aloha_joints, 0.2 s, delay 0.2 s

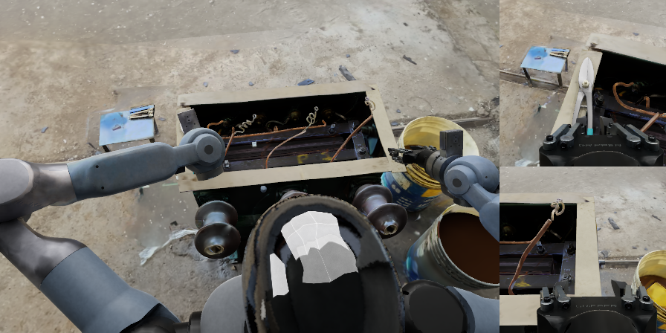R joints -152 14 114 122 101 -33 23, 466 -435 699, 71 0 -70, 0 -100 0, 65. L joints 130 47 -97 -116 -150 -6 -74, 541 159 711, 60 13 -79, 25 -97 3, 21. Camera -36 66 1545, 50 -6 -86, -11 -99 0
[2.268, 0.820, -1.700, -2.028, -2.623, -0.110, -1.283, 0.20, -2.656, 0.240, 1.988, 2.126, 1.766, -0.583, 0.393, 0.63]

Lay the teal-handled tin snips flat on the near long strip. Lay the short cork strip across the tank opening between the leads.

[2.332, 0.843, -1.662, -1.956, -2.571, -0.110, -1.221, 0.20, -2.699, 0.143, 1.912, 2.039, 1.724, -0.465, 0.375, 0.62]
